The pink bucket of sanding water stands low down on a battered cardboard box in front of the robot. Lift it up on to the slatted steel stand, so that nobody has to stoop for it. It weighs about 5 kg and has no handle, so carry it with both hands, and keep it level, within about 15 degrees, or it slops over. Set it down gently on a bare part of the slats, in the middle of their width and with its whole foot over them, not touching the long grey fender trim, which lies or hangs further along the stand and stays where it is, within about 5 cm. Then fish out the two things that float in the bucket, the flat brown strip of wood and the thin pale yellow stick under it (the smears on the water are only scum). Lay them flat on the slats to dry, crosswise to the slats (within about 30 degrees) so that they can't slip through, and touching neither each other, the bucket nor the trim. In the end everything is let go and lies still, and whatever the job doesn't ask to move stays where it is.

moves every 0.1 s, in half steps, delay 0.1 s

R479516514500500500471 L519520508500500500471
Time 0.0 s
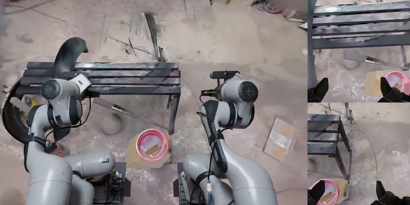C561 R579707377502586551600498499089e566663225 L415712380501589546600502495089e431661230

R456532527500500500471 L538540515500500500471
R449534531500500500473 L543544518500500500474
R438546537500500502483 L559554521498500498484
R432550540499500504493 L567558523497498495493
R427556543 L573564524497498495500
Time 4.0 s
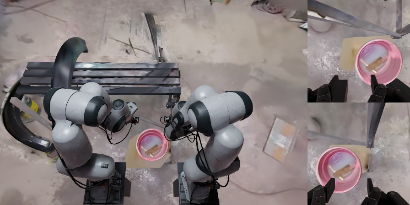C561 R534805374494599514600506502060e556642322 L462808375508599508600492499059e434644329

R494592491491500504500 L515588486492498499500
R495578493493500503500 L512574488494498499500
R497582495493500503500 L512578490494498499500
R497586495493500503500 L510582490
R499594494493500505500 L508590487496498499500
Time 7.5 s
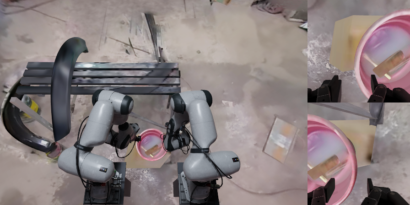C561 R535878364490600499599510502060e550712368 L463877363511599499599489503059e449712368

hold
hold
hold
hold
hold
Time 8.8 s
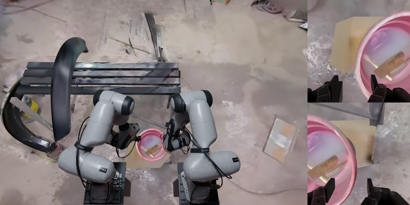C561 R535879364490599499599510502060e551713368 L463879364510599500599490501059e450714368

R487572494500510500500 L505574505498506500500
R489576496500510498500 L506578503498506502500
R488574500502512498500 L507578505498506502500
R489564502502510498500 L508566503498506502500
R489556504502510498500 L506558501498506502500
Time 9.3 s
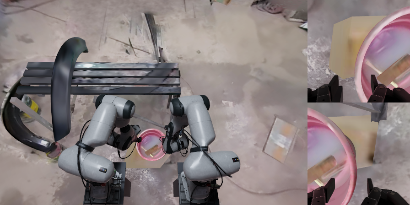C561 R534891362489599499599511501060e550724367 L463890365511599501599489499059e450724368

R491546504500508498500 L504550501
R493540507501508496500 L504544501
R495532505501508496500 L502536500
R495528503501508496500 L502532498
R496526501498508498500 L503528496
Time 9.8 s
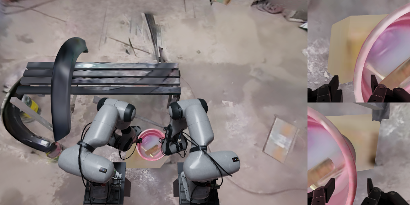C561 R533898362489599500599511500060e549732366 L464898366511599501599489497059e450732366

R498526500498508498500 L503528496
R498524500498508498500 L503528496
R498520500498508498500 L503522496
R498514500498508498500 L503516494
R498508500498508498500 L503510494
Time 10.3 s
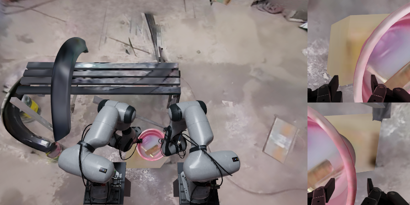C561 R532902362489599501599511500060e549736365 L464901366511599501599489497059e450735366

R500504500498508498500 L503508494
R500502500496508497500 L501506494
R500502500496508497500 L501504494
R498502498496506497500 L501504494
R501502496 L503502496
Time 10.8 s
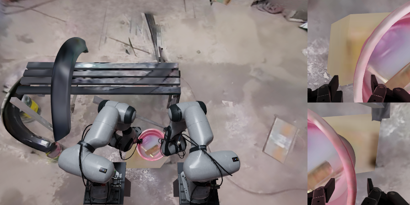C561 R532902363489599501599511498060e549736365 L464902366510599500599490497059e450736365

L503500496
hold
hold
hold
hold
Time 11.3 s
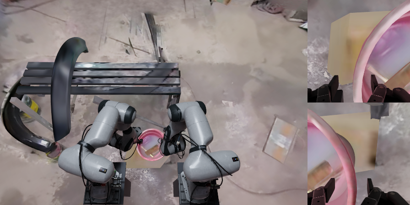C561 R532903362490599500599510496060e549736365 L464903365510600499599490496059e450736365

hold
hold
R502496502500498500460 L500498500500500500460
R502496502500498500460 L502496500500500500460
R502496502500498500460 L502496500500500500460
R502496502500498500460 L502496500500500500460
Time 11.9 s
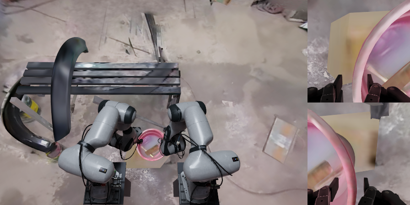C561 R532903362490599500599510496043e549736365 L465903365510600499599490496042e450736365

R502496502500498500462 L500496502500500500462
R502496500500498500471 L500496502500500500471
R502496500500498500481 L500496502500500500481
R504498499500498500491 L500496502500500500490
R504490499500500500490 L500488502500500500490
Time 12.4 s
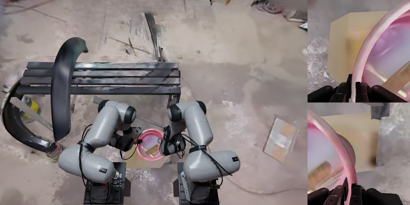C561 R532903362490599500599510497010e548736365 L465903365510600499599490497010e450736365

R504482499500500500490 L500480502500500500489
R504472499 L500472502
R504464499 L500464502
R504460499 L500460502
R504454499 L500454502
R504450499 L500450502
R504446499 L500444502
R504440501 L500440502
R504436503 L498434502
R503430505 L497430504
R502426509 L497426508
R502424513 L496422511
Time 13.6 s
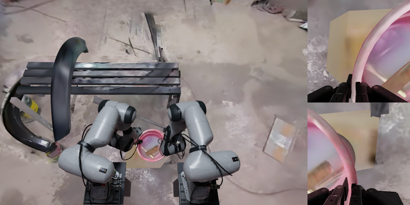C561 R532902361490600499599510497010e548736365 L465902364510599498599490497010e451735365

R501422514 L495420513
R501416514 L495414513
R502412513 L496410511
R502402513 L494400509
R500394512 L494392509
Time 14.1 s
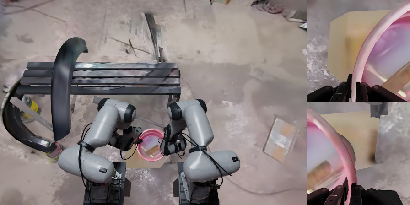C561 R532899361490600499599510497010e548733366 L465899364510599498599490496010e451732366

R500382512 L494380509
R500370512 L494370509
R499360514 L494360509
R499354514 L492352509
R499348514 L492348509e485350503
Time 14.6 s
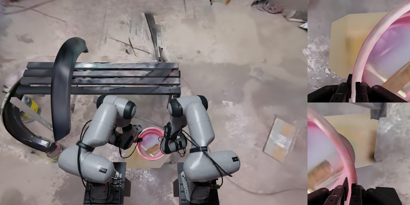C561 R532891361490600498600509498010e548724367 L466891365510599498599490496010e451724367

R497346514 L492346509
R497346514 L490346508
R498346512 L490346510
R495346513 L490346510
R495346513504504501491 L488346512
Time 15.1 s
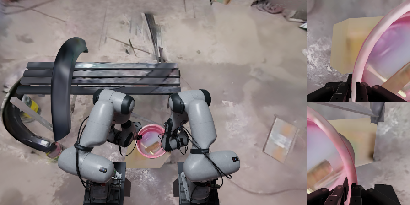C561 R533875363491600498600509499010e548708367 L466875366510600498599490497010e450708368

R495346515504504501491 L488346512
R495346517506504503491 L487346514
R495346517506504503491 L487346516
R494348519506504503491 L489346516
R496346522506504503491 L489346518
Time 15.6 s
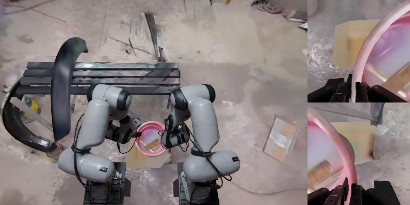C561 R532860364491600497600509499010e549692364 L465860367510599497599490497010e448692365

R496346522506504503491 L489346518
R496346524508504503491 L488346520
R496346524508504503491 L488346522
R495346526508504501491 L488346522506500499490
R497346528510504502491 L489346524506500499490
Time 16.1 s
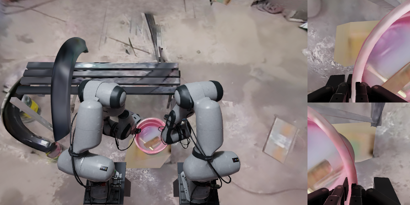C561 R531847365491600496600509499010e551678359 L465847368509599496599490497010e444678360

R497346528510504502491 L489346524506500499490
R497348530512504502491 L489346526509500498490
R497350530512504502491 L489348526511500498490
R496352532512504502491 L489348528512502500490
R498360534512504502491 L489358528512502500490
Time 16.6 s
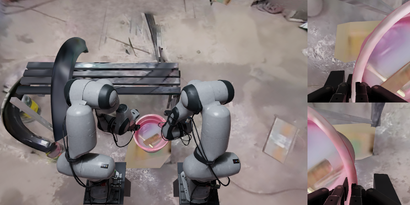C561 R531830366491599494600509498010e556661348 L464831369510599494599489499010e436662351

R499370536514504503491 L490366531512502500490
R499392536516504501491 L493388529514502501490
R499412536516502501491 L491410529514502503490
R499430536516502499491 L491428529516504503490
R501438539514502499491 L491436529513502505490
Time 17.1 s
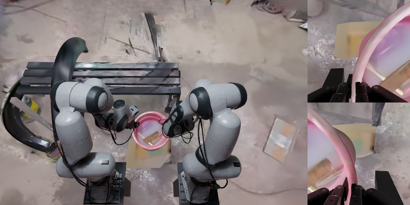C561 R530820366490599493599510497010e561652338 L464820369512599493599488499010e430653342

R501442541514502499491 L492440531514502503490
R500442543516502499491 L492440535514502503490
R501442547516502499491 L491440537516502503490
R499444549516502499491 L491440539516502503490
R499446551516502499491 L490440541516502503490
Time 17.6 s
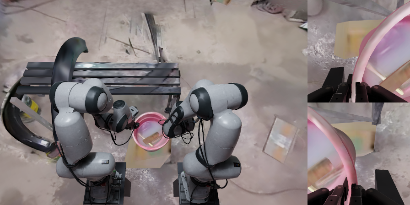C561 R530819364490599493599510497010e561651337 L464820368512599493599488498010e430652341

R501446551516502499491 L492442541516502503490
R501448551516502499491 L492446541514500503490
R503450549516502499491 L494448542514500503490
R503452547516502499491 L495450540514500503490
R503454547514502501491 L495454540514500503490
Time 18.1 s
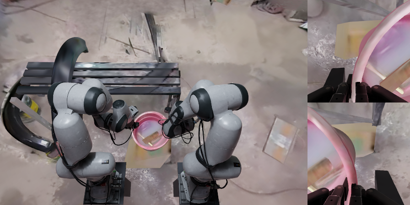C561 R530818365490599494599510497010e561650336 L464818369512599493599488497010e430651340

R504456545514502501491 L495456538514498503490
R504460545514502501491 L495460536512498502490
R506460546514502499491 L497462536512498502490
R506460546514502499491 L497462538512498502490
R506444546514502499491 L497446538512498502490
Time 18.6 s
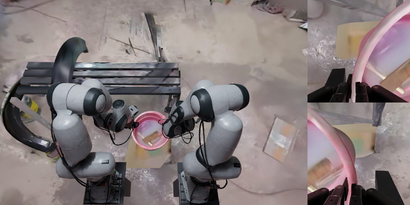C561 R530817365490599494599510497010e562649335 L463817369511599494599489497010e429649338

R503432547513502498491 L495432540512498502490
R504414545512502500491 L495414540510498502490
R501402547513502498491 L493402539510498502490
R501392547513502498491 L495392540512498502490
R503386547514500499491 L494388542514498503490
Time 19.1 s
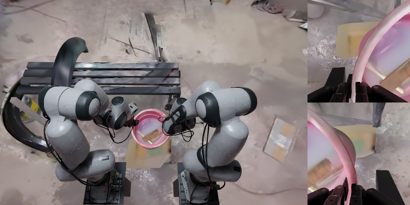C561 R530809366489599494599511496010e564644327 L463809370512599493599488497010e427645330

R503384549515500497491 L494386544513500505490
R505384550515498495491 L496386546513500505490
R504384554515498495491 L497386550513502505490
R504382558517498495491 L498384555516502503490
R504378564517498497491 L499378563518502503490
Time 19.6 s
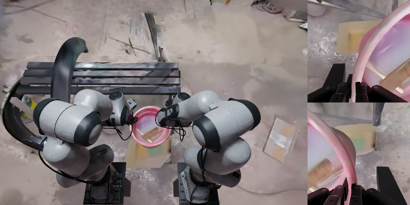C561 R529795365489599493599511495010e556637305 L463795368511599492599489499010e434637308

R506372568519498497491 L501372569518502501490
R507370572518498499490 L503366574518502499490
R507366574520498500490 L503364574519502497490
R505366574520498502490 L501364571519502495490
R505364572520498502490 L501364569519504495490
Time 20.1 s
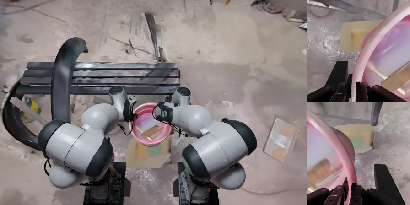C561 R529782365491599492600509496010e547636285 L463782368508599491600492499010e444636288

R504366568518498503490 L502364565517504495490
R504366566518498503490 L503364564518504493490
R504366566518498503490 L503366564518504493490
R504366568518498503490 L503364564518504493490
R504364568518498503490 L503364564518504493490
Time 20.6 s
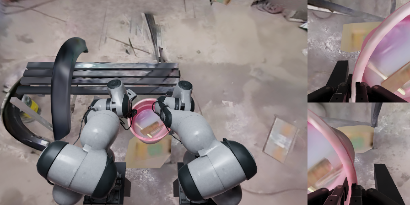C561 R529769366491599493600509496010e543639271 L463769369508599492600492499010e447639274

R504364568518498503490e484522444 L503362564516504493490
R506362568516498501490 L504362564515506495490
R506362568516496501490 L504360564515506495490e509516461
R507360570516496501490 L506360566515506495490e508514467
R507360572516498501490 L506358566515504495490
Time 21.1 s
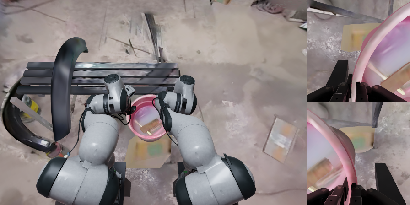C561 R529757366490599493599509495010e541642261 L462758369508599493600492500010e449642264

R507380572516498501490 L506378566515506495490
R505380572516498501490 L504378568515506495490
R505376572516498501490 L504374566513506494490
R505368570514498501490 L504366566513506494490
R505380572514498501490 L506378566513504494490
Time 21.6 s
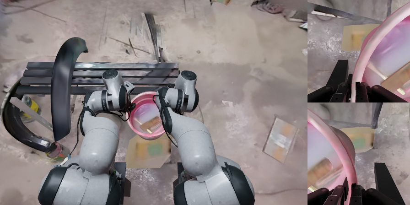C561 R529749366490599494599509496010e540644257 L463749369508599493600492499010e450644260

R505376574516498501490 L506374568515504495490
R505372574516500501491 L506370568515504495490
R505364572516500501490 L506360566513504494490
R505376570516500501490 L506374564513504494490
R505372572516500501490 L506370566513504494490
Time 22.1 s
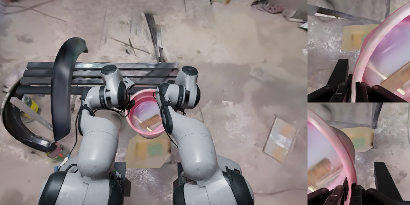C561 R529743366490599494599509496010e540645255 L463743370508599493600492499010e451645258

R505370572516500501491 L506368564513504494490
R503382572514500501491 L506380564513504494490
R503376572516500501491 L506374564513504494490
R503370574516500501490 L508368567513504494490
R503380574516500501491e516484523 L508380567513504494490
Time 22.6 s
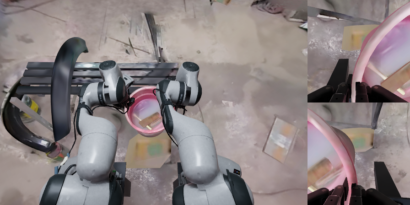C561 R529736367491599494599509496010e539646254 L463736370508599493600492499010e451646257

R504374576516500501491e515482527 L508374569513504494490
R504370578516500501490 L507370570513504494490
R500382575516500501490 L506380568513504494490
R500378579514500503490 L505376570513504494490
R499374581514500503490 L505372572513504494490
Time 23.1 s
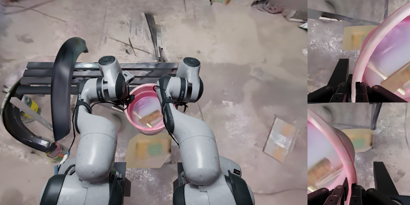C561 R529730368491599494600509496010e540646254 L463730372508599493600492499010e451646257

R500384579514500503490 L507382570513504494490
R501380586514500503490 L508376577513504494490
R501376592514500503490 L509372581514504492490
R502386588513500505490 L510382579512504492490
R501382594513500505490 L509380585512504492490
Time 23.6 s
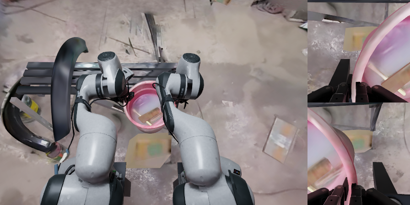C561 R529725369492600495600508496010e540646254 L463725373507600494600493499010e451645258

R500378598513500505490 L510374589512504492490
R501384594513500505490 L509380585512504490490
R502390590513500505490 L509388581512504490490
R501386596513500505490 L509384585512504490490
R502378602511500504490 L510376591512504490490
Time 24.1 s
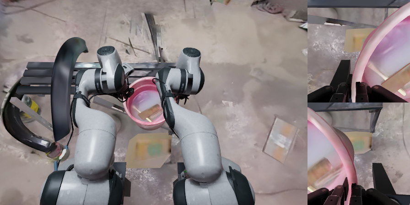C561 R529720372492600495600507497010e540644256 L462721376506600495600494499010e451644260

R502382598511500506490 L508380589510504490490e462464564
R501390594513500506490 L509386585512504490490e462468560
R502388602513500506490 L507384593512504490490
R501396594513500506490 L508392587512504490490
R503388604513500506490 L509384595510504490490
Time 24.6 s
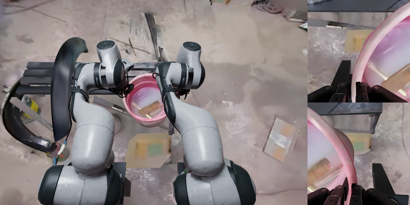C561 R529716376492600495600507497010e541643261 L462716380506600495600494499011e450643264

R502392598513500505490 L508390591510504490490
R502388610513500505490 L507386603510504488490
R501394604513500505490 L507392597512504488490
R501392616513500505490 L505390607512504488490
R501398606513500506490 L505394596512504490490
